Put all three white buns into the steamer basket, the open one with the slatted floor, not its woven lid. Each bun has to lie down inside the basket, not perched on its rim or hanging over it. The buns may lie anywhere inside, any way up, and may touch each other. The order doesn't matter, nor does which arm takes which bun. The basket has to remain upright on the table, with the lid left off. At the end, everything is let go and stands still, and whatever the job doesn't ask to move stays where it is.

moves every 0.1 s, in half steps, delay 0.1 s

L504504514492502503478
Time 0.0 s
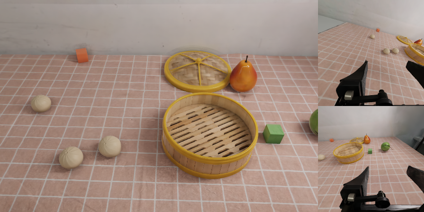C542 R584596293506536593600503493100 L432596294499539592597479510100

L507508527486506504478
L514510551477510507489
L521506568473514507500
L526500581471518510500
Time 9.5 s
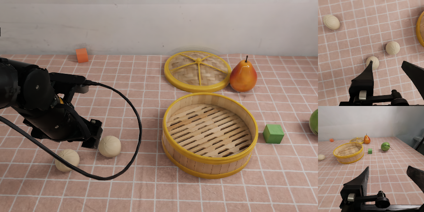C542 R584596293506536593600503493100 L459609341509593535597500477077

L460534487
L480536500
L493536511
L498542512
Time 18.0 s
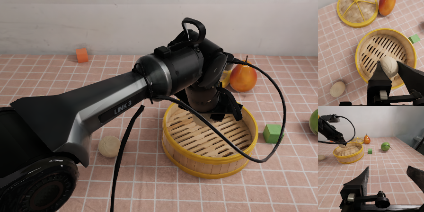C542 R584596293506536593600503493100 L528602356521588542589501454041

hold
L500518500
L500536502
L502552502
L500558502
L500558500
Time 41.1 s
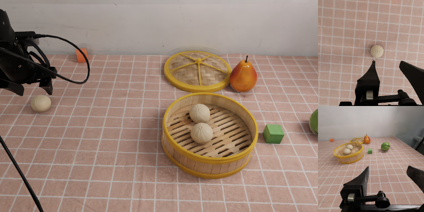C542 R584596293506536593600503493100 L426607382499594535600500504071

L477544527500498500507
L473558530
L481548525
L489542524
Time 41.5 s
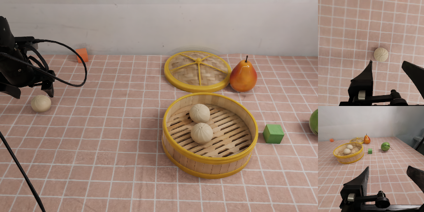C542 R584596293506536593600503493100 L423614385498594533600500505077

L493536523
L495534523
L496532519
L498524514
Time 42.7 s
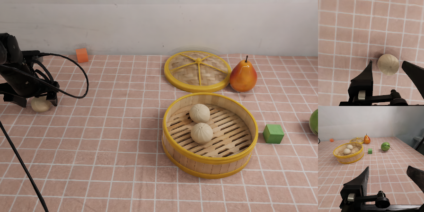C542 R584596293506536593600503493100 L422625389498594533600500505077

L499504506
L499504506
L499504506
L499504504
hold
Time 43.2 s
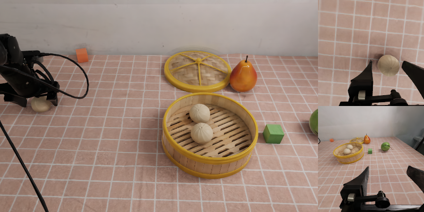C542 R584596293506536593600503493100 L422625390498594534600500505077

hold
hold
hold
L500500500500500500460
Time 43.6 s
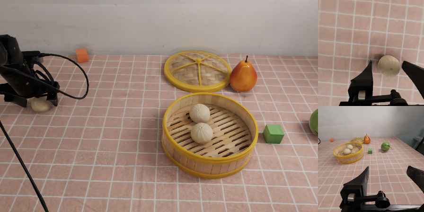C542 R584596293506536593600503493100 L421625390498594534600500505077

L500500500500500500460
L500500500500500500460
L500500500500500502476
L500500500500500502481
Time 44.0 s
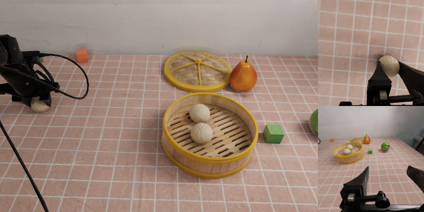C542 R584596293506536593600503493100 L422625390498594534600500505041

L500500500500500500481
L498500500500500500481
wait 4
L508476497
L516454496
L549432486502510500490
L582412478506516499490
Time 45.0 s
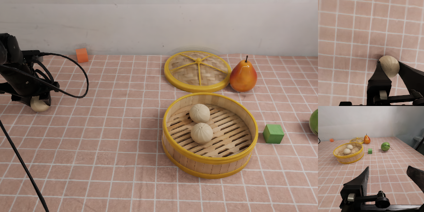C542 R584596293506536593600503493100 L423623390499594534600500505041

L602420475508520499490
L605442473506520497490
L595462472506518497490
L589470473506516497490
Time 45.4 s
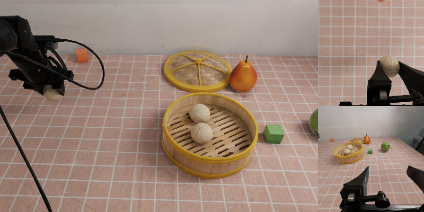C542 R584596293506536593600503493100 L436612387502593538600499495041

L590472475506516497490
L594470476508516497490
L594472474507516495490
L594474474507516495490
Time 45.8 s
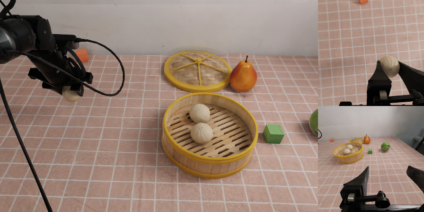C542 R584596293506536593600503493100 L450610383507592539599499485041

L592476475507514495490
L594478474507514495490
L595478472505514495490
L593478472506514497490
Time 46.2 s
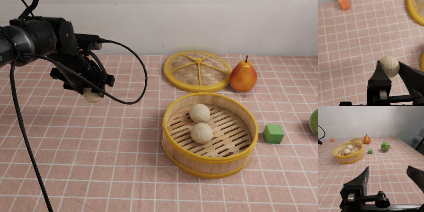C542 R584596293506536593600503493100 L464607380512590542597498477041

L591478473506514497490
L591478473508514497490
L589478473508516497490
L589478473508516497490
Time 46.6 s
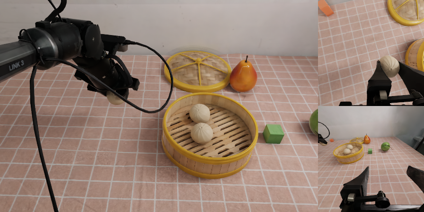C542 R584596293506536593600503493100 L480606376517589543595497468041

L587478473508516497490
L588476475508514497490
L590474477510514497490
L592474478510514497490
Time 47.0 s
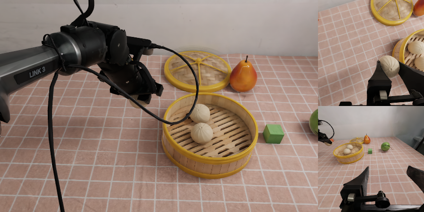C542 R584596293506536593600503493100 L495603371522587544591497459041

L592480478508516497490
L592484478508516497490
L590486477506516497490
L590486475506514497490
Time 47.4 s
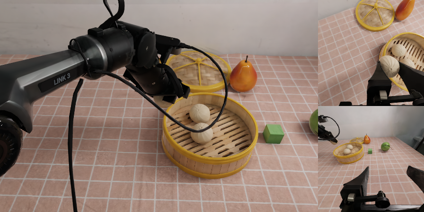C542 R584596293506536593600503493100 L510601369528585545587498451041

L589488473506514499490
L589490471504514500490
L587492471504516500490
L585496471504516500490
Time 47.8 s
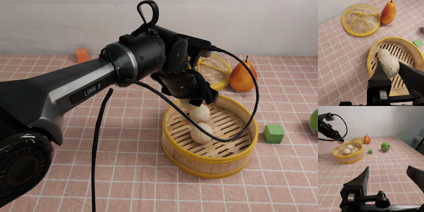C542 R584596293506536593600503493100 L523600366532583546583498444041

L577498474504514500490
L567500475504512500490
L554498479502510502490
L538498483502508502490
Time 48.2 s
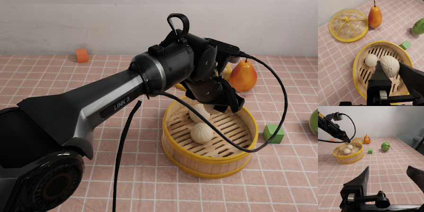C542 R584596293506536593600503493100 L535600362537582545579499438041

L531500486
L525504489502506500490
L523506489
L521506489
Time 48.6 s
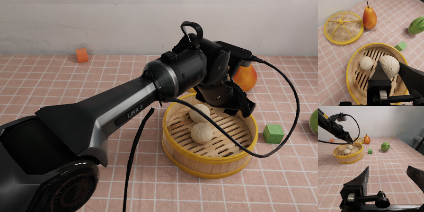C542 R584596293506536593600503493100 L540601361537581544577500436041

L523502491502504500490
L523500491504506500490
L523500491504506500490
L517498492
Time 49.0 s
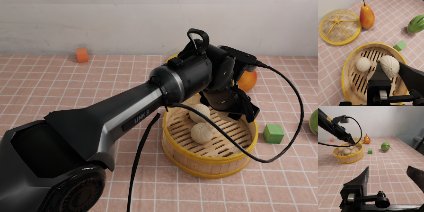C542 R584596293506536593600503493100 L542603360538582544576500435041

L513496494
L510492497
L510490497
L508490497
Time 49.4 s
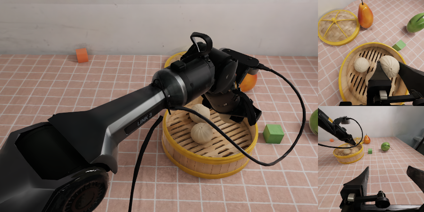C542 R584596293506536593600503493100 L544604360538581544575500434041

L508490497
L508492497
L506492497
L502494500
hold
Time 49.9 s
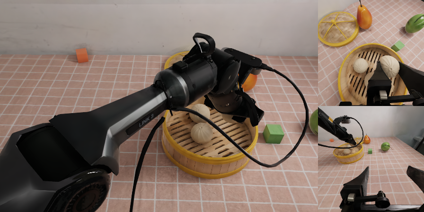C542 R584596293506536593600503493100 L545604359539581544575500433041

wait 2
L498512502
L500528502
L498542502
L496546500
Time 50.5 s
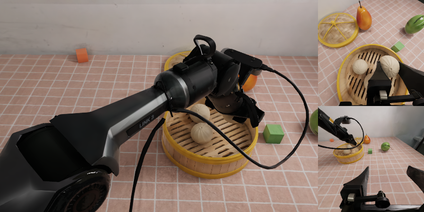C542 R584596293506536593600503493100 L545605360540580545574500433041

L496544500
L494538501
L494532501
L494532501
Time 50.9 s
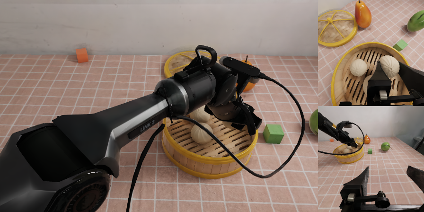C542 R584596293506536593600503493100 L545609360540580545574500433041

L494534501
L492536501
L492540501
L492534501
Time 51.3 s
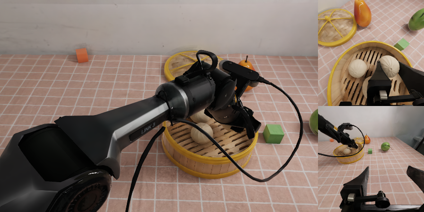C542 R584596293506536593600503493100 L546611360541579545574501433041

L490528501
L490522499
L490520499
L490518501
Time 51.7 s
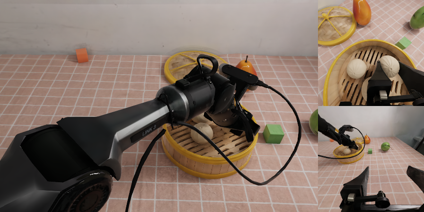C542 R584596293506536593600503493100 L546613360540580545574501433041

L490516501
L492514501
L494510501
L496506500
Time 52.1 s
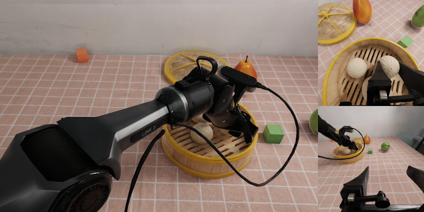C542 R584596293506536593600503493100 L545615360539580544574501433041

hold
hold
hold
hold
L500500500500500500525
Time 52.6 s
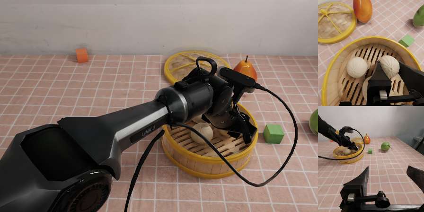C542 R584596293506536593600503493100 L545615360539581544574501433041

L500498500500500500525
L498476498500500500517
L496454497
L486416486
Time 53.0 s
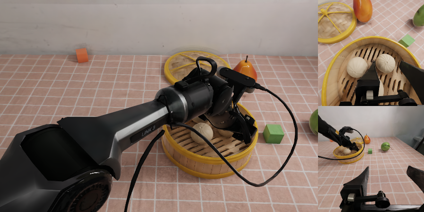C542 R584596293506536593600503493100 L544615359539581544574501433064

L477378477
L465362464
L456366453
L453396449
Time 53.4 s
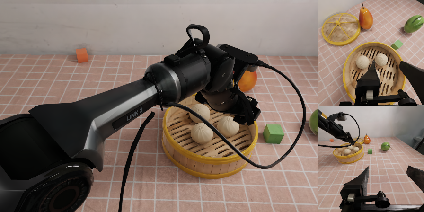C542 R584596293506536593600503493100 L541598357539580545575501434064

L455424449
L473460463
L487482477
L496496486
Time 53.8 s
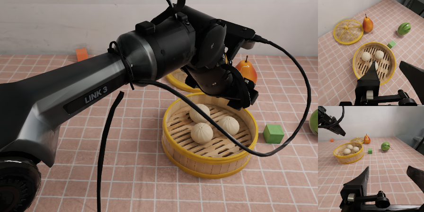C542 R584596293506536593600503493100 L535585351540579546575501434064

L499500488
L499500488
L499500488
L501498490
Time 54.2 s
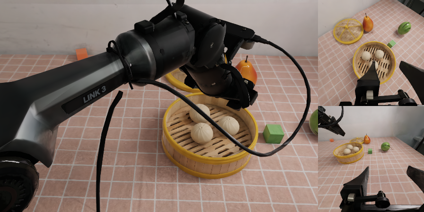C542 R584596293506536593600503493100 L534585351539580545575501434064

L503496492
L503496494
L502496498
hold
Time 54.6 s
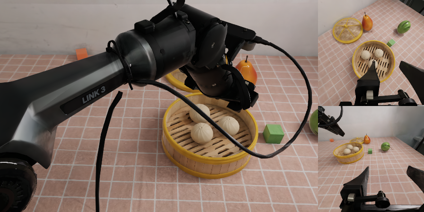C542 R584596293506536593600503493100 L534585350539581545575501434064

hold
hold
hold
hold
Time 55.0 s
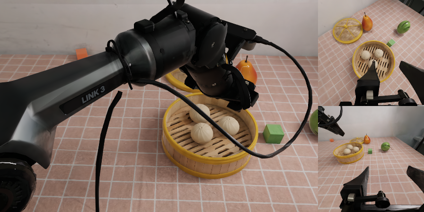C542 R584596293506536593600503493100 L534585350539581545575501433064

hold
hold
hold
hold
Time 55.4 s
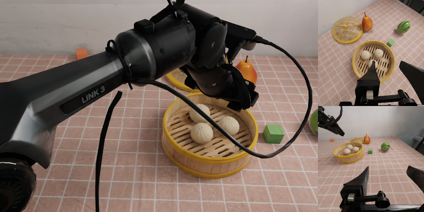C542 R584596293506536593600503493100 L534585350539581545575501433064

hold
hold
hold
hold
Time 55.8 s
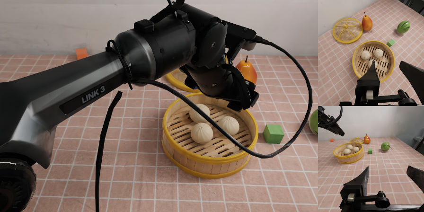C542 R584596293506536593600503493100 L534585350539581545575501433064

done
